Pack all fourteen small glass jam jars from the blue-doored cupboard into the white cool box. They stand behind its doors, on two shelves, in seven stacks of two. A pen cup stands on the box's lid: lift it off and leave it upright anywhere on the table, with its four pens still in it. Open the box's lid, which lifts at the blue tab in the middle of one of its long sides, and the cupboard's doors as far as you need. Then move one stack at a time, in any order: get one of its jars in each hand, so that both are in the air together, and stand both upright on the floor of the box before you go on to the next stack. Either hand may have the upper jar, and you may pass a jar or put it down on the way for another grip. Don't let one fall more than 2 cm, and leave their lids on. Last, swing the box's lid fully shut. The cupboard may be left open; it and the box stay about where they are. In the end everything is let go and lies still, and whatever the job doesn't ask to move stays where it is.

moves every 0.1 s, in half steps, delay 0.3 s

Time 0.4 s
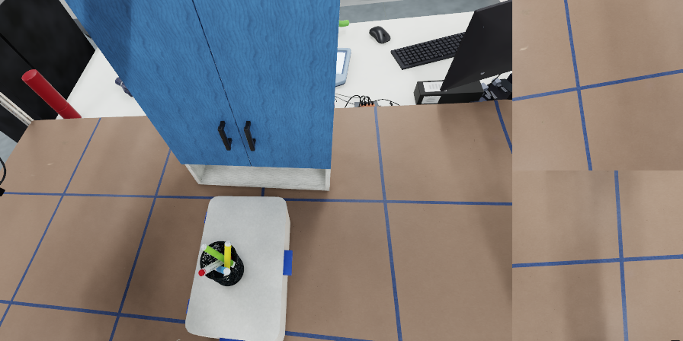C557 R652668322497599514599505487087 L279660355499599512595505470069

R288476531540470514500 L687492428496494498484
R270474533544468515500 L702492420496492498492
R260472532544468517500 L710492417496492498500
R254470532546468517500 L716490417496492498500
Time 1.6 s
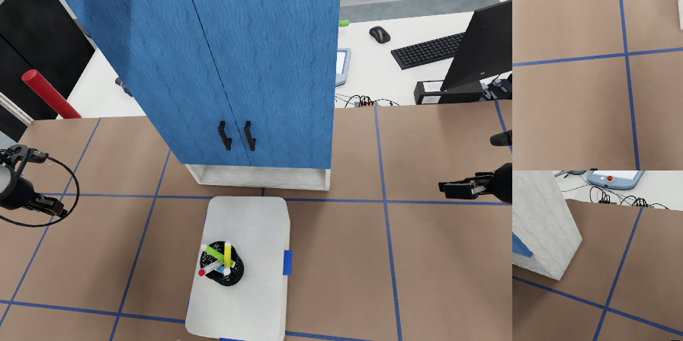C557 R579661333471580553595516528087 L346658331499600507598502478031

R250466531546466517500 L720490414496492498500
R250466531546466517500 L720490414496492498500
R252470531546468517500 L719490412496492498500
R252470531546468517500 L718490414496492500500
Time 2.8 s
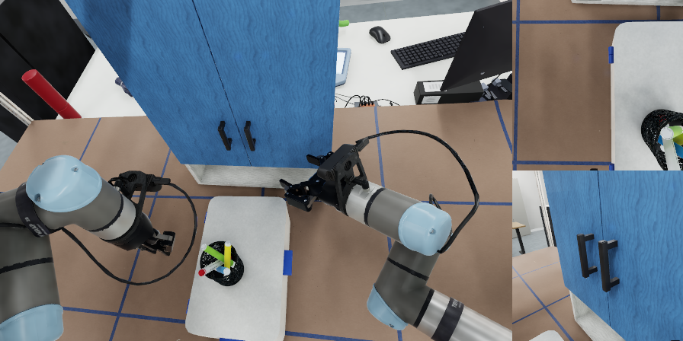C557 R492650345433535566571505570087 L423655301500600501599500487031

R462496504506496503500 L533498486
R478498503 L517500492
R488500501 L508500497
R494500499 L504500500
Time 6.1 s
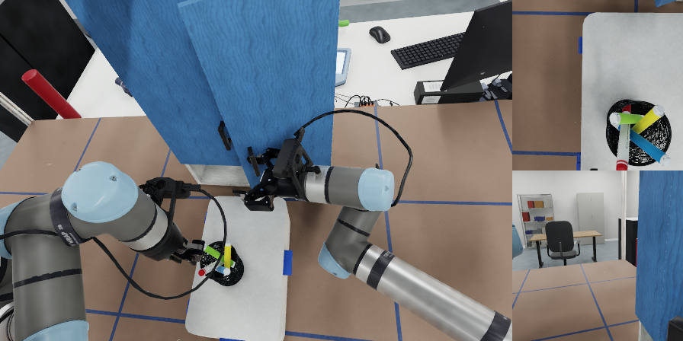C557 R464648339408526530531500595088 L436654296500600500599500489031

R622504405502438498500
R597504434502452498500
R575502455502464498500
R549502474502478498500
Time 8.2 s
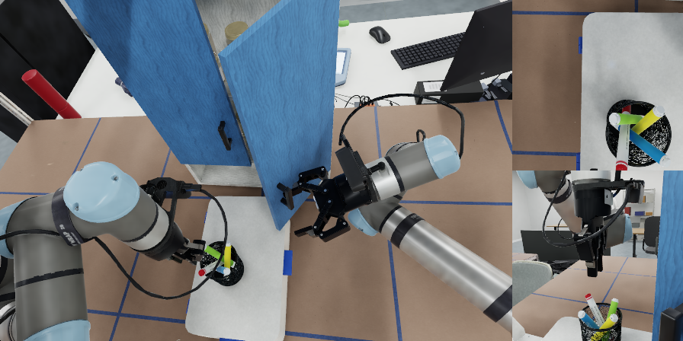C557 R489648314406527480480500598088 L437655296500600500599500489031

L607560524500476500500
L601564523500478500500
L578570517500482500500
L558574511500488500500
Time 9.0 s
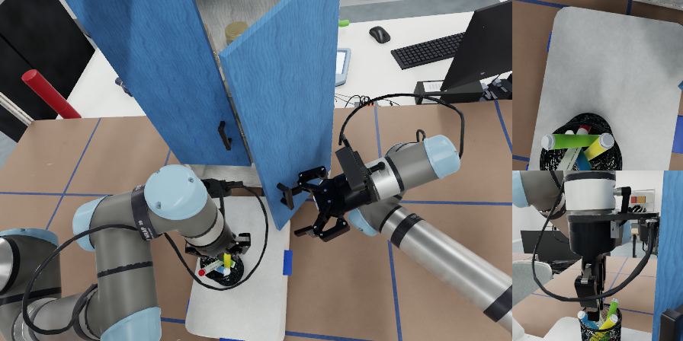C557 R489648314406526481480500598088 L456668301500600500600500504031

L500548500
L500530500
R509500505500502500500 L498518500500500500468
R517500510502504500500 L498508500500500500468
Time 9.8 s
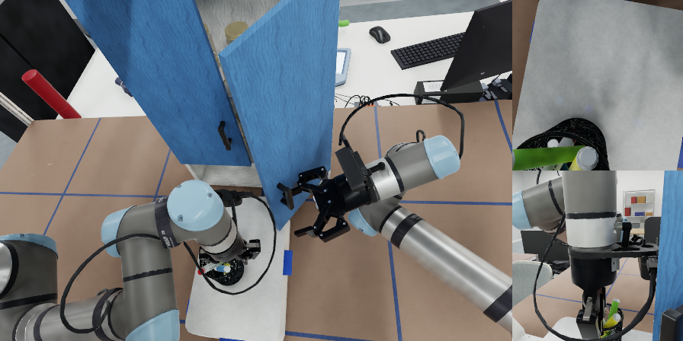C557 R490648314405526481480500598088 L458679301500600500600500506026

R538508500499556492500 L496466502500500502492
R531512486499572490500 L493454505500500500492
R521520475497590488500 L478454519
R517524470496606484500 L459460531
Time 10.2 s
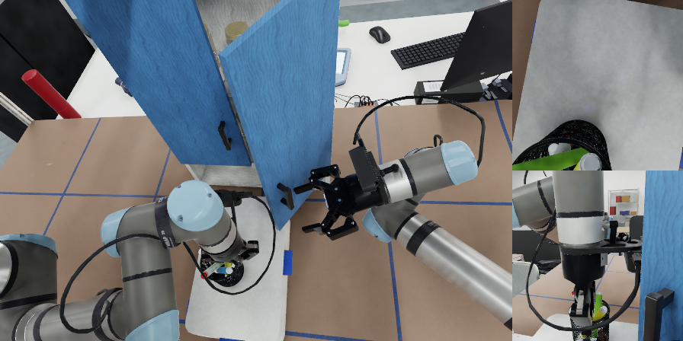C557 R495648316404527491491500600088 L458679301500600500600500506008

R503532475492614483500 L428474555
R492536481488620479500 L398490574
R477542491483626478500 L364500598
R465546496479634476500 L340504615
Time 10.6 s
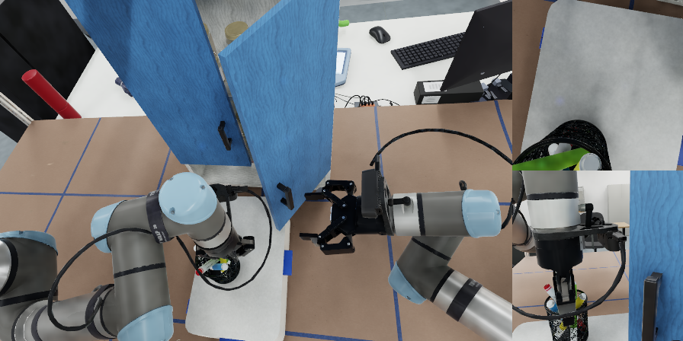C557 R496650314408530524526502597088 L456674303500600500600500506008

R458548499477638476500 L321508627
R453548497477640478500 L310510635
R452544506480636480500 L304516637
R453538515484630484500 L300520638
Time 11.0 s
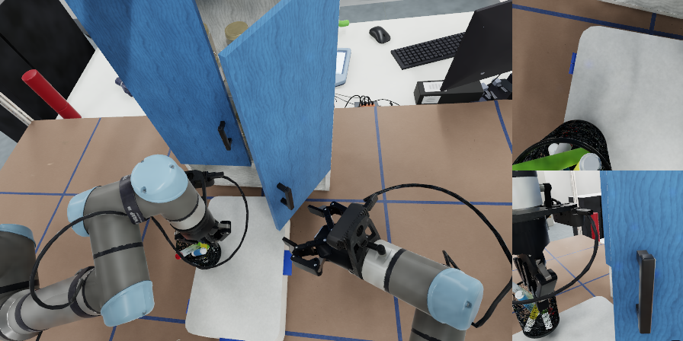C557 R493655314432540562569505572088 L441674313500600500600500506008

R456534535486622487500 L300528638
R460532553487618491500 L300534638
R473530565489608493500 L300542638
R486528574491598495500 L300548636
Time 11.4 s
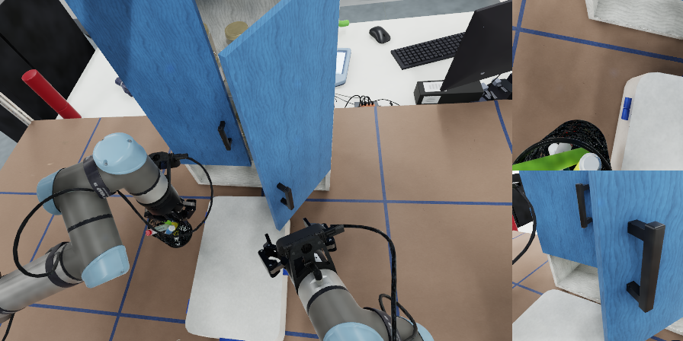C557 R488662314473552581595503530088 L418677330500600500600500506008

R513524579496584496500 L300556634
R537520580498570498500 L302562632
R546514565500550498500 L302568632
R546512553500534500500 L304572631
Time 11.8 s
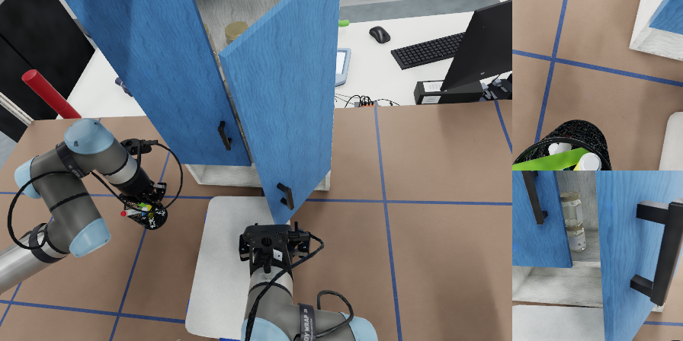C557 R483667320506557582600501492088 L394682346500600500600500506008

R534508536500522500500 L309572627
R523506524500512500500 L315572622
R514504515500506500500 L335564608
R507502507 L354556595
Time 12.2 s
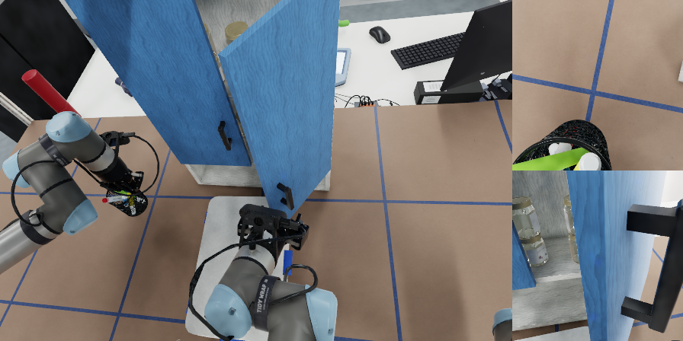C557 R488669328525558578595501469088 L371690362500600500600500506008

R505500506 L390542573
R502500504 L418530556
R502500504 L448518536
L468510522
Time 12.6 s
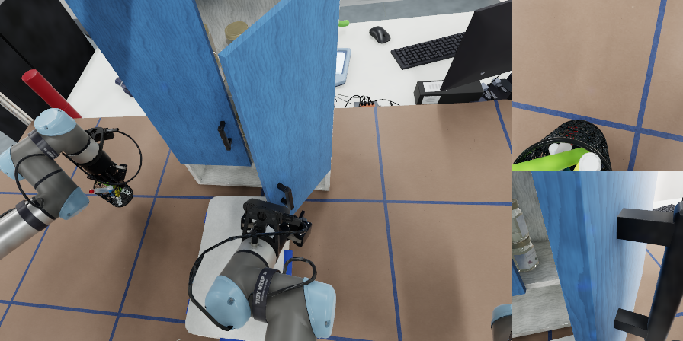C557 R490669330528558577594501465088 L350699375500600500600500506007

L483504512
L493500507
L496498504
L498496504
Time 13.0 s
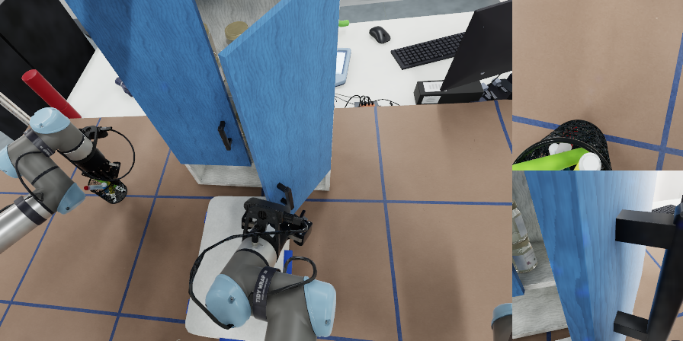C557 R490669330528558577594501465088 L342702380500600500600500506007

L500496504
hold
hold
hold
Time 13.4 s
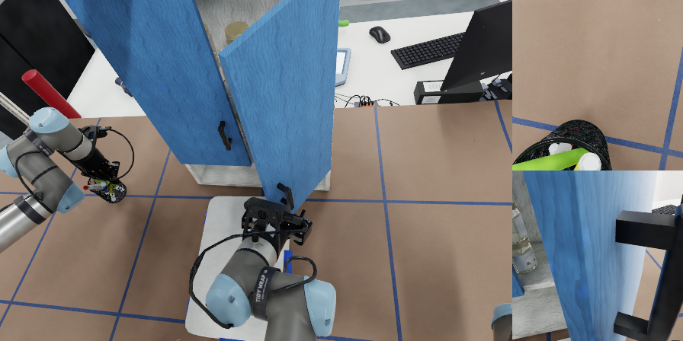C557 R490669330528558577594501465088 L342702381500600500600500506007

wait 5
R507500495 L500510498
R515500490500496498500 L500520498
R535500476500492498500 L500538498
R556502463500486498500 L500554498
R588502446502480498500 L500556498
R617502430502478498500 L502554498
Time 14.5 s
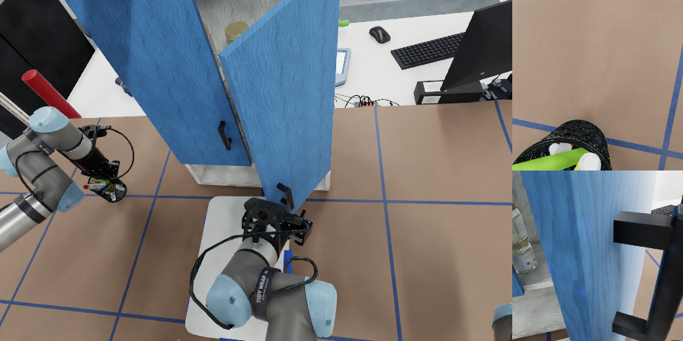C557 R491669330528558577594501466088 L342702381500600500600500506007

R641500427504474498500 L502540498
R657498428506474497500 L502526498
R670496442508468497500 L502514500502500500524
R682494457510464499500 L500508500502500500524
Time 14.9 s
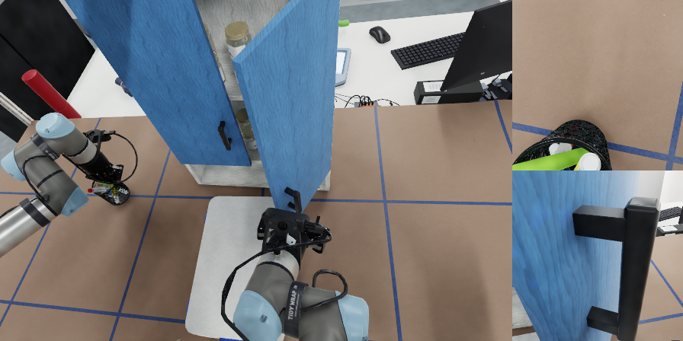C557 R500670324523557579596500472088 L342708381500600500600500506007

R695492481510458499500 L500504500502500500524
R703492501510452499500 L500502498500500500524
R709490528510450499500 L498492496500500500516
R713492550510448499500 L498482496
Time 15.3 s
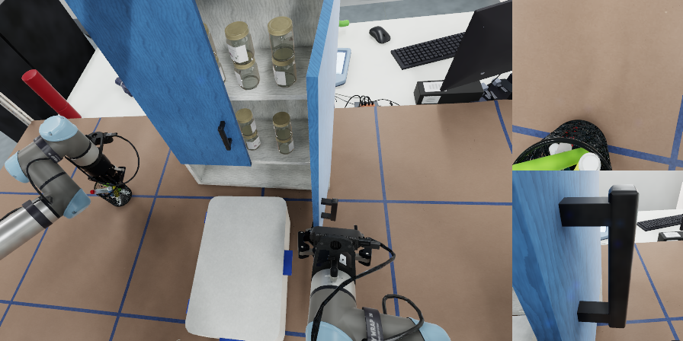C557 R519670317513555583599500485088 L342710381500600500600500506011

R704492571508448499500 L498454498
R693492586506448499500 L500428500
R665490588506454499500 L502412500
R636490583504460500500 L504404500502502500500
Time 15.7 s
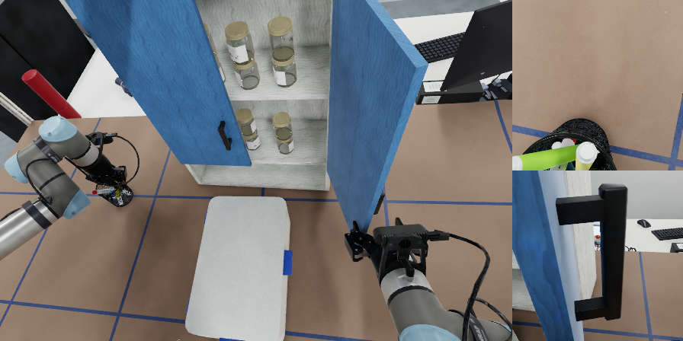C557 R542670319496552585600500504088 L342710381500600501600500506031

R600492565504470498500 L516412496506506497540
R572494550502478498500 L527424493509508495540
R547490523502486500500 L551434486519516490540
R532488502500492500500 L572440480526522485540
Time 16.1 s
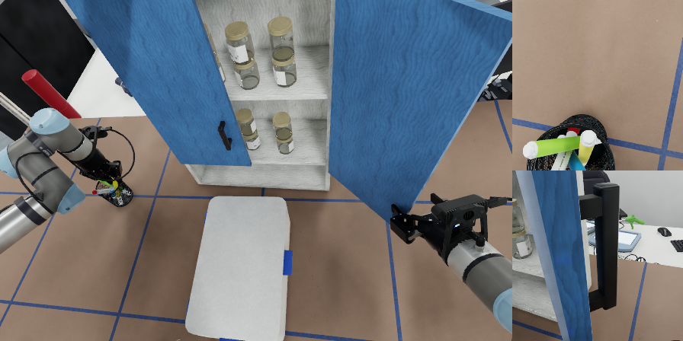C557 R562669330480550584597500523088 L343701381500600501600500506031

R525478475 L603438472536530478540
R525470453 L631434463543538473531
R513470438500496498460 L660424455553546468517
R500474430500492498460 L679414449560552463516
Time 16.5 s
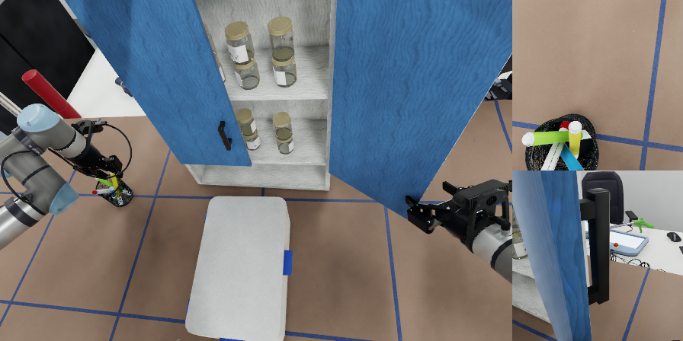C557 R568668333474550583595500530088 L348692380504600507600496500063

R471490423498484496460 L695408443566556460508
R448506417495478494490 L704402440568560458500
R416524415493466493460 L708398438569560456500
R392538416491458491460 L710396435569562456500
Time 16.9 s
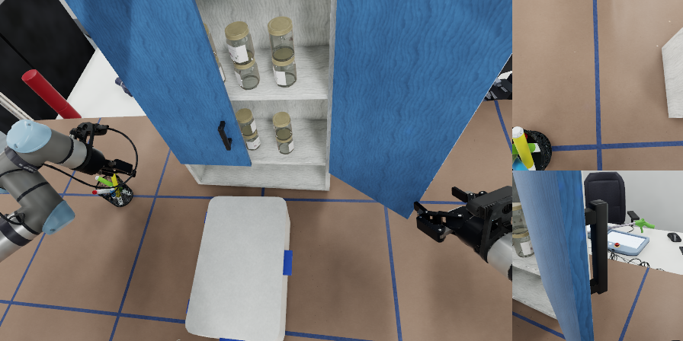C557 R570665327473550582595500532081 L365684375519595526597486480087

R363556427491444489460 L710396435571562456500
R340570438489432489460 L710396433571562456500
R314582457489416489464 L708398434572560458500
R299594471488406487477 L706398434570560458500
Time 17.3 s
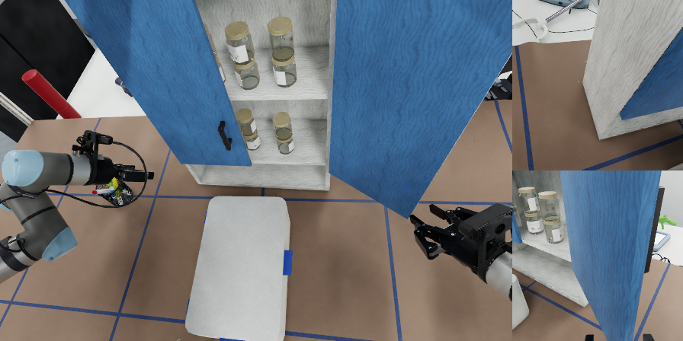C557 R561667317464553577590498544042 L390673368544579543585480451087

R292596476490400487490 L692406438566556460500
R288598476490396487492 L676412441560552463500
R301592469491402489500 L651426450551544468500
R315586463491408489500 L628436457543536473500
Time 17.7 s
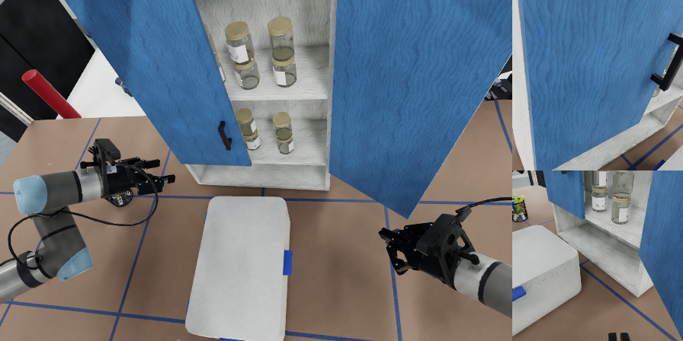C557 R539677311445559559571497570005 L415661360568555548565484426087

R344572460491424491500 L597452469534528480500
R369562461493436491500 L572464478524520485500
R402546469493452493500 L545476485517514490500
R429534476495464494500 L527486491509508495500
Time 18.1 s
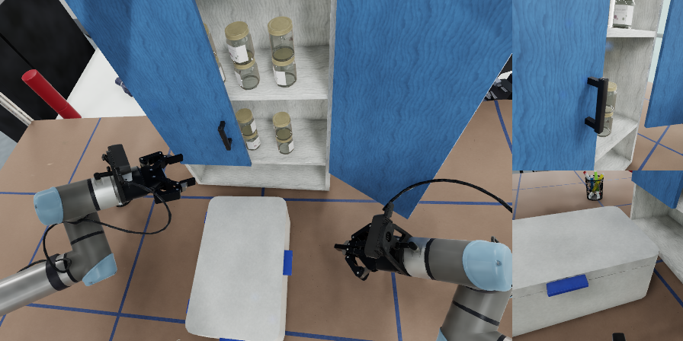C557 R515689308429564530537497593000 L434652354583534544548495412087

R454524483498476496500 L516492496506504497500
R475516489498486498500 L508496499
R487510493498494498500 L504498500
R496506496
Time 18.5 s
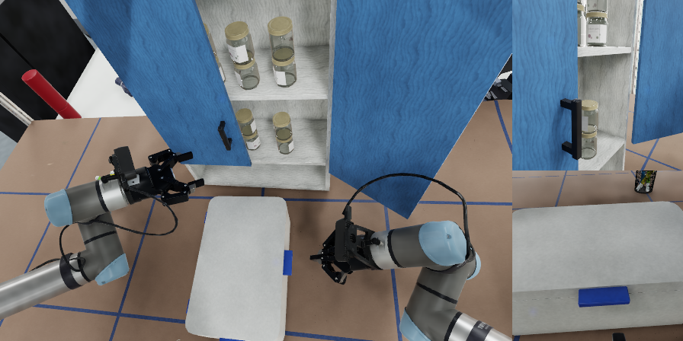C557 R501694304426567512515499599000 L441649352588526540542500409087

R498504498
hold
hold
hold
